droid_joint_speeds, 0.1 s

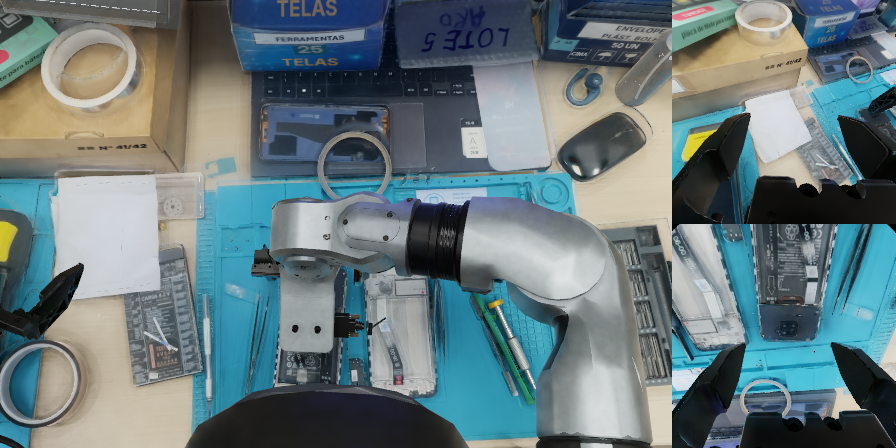R joints -98 -22 86 9 -9 -9 75, 234 30 57, -1 -1 -100, 7 100 -1, 81. L joints -6 47 54 -43 2 86 -83, 223 278 177, 77 -31 -57, -35 -94 4, 82. Camera 118 8 687, 26 0 -97, 1 -100 0

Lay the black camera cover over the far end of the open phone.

[-0.13, -0.10, -0.13, -0.10, 0.17, 0.01, 0.17, 0.00, 0.00, 0.00, 0.00, 0.00, 0.00, 0.00, 0.00, 0.00]
